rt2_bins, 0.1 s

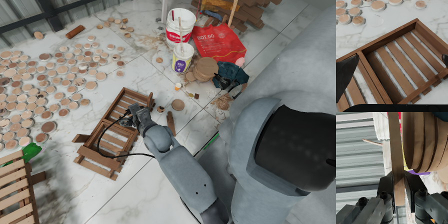R 310 -418 134, 100 -9 -1, -1 1 -100, 13. L 415 214 227, 79 -12 -60, -16 -99 -1, 101. Camera 84 395 933, 25 -40 -88, -69 -71 13

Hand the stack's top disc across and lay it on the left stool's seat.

0 128 128 131 128 128 128 255 128 128 128 128 128 128 0
